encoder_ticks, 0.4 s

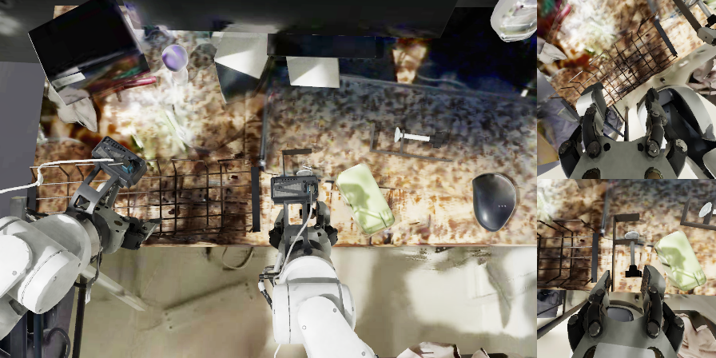R joints -82 -87 57 -95 -92 27 48, 451 -46 55, 73 7 -68, 12 -99 2, 53. L joints 69 -37 -53 -115 39 12 -53, 417 207 137, 50 -28 -82, -48 -88 0, 66. Camera 187 -12 1055, 30 2 -95, 7 -100 0
1121,1053,2695,971,998,2352,2597,53,2830,1627,1443,736,2494,2186,1445,66

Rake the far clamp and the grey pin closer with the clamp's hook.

1091,1152,2686,979,1049,2221,2434,12,2830,1627,1443,736,2494,2186,1445,66
